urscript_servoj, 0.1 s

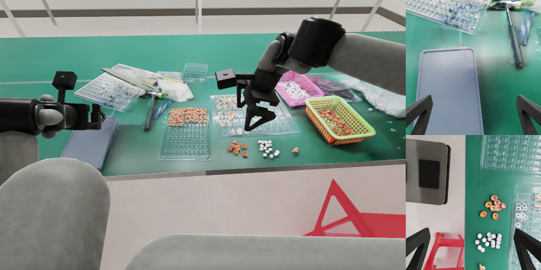R joints -57 47 -52 -124 -2 55 -78, 463 -49 210, -3 26 -96, 99 11 0, 89. L joints 12 33 39 -138 28 79 -21, 500 397 162, 75 1 -66, 0 -100 -1, 89. Torso joints 559. Base. Camera 67 57 556, 68 0 -73, 2 -100 1
servoj([-0.9902, 0.8117, -0.9011, -2.1669, -0.0267, 0.9530, -1.3562]) # right
rq_move(3) # right
servoj([0.2020, 0.5751, 0.6811, -2.4029, 0.4925, 1.3809, -0.3664]) # left
rq_move(2) # left
set_torso([0.559])
set_base([0.000, 0.000, 0.0000])

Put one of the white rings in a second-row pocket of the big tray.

rq_move(3) # left
set_base([0.009, 0.002, 0.0000])
